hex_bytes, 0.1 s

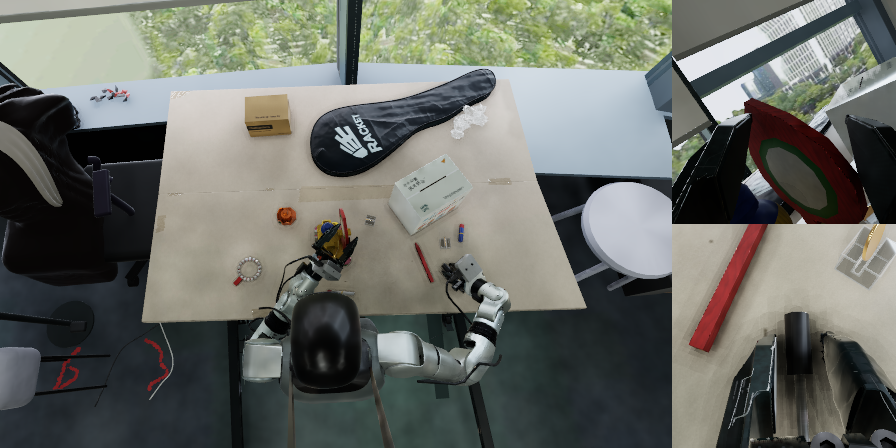R 314 1028 225, -48 66 58, 77 1 63, 26. L 21 849 273, 64 -33 69, 73 54 -42, 53. Camera 1039, 0 94 33, 100 0 0

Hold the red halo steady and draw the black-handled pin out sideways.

8237FD773800800800A87800800800800800800585
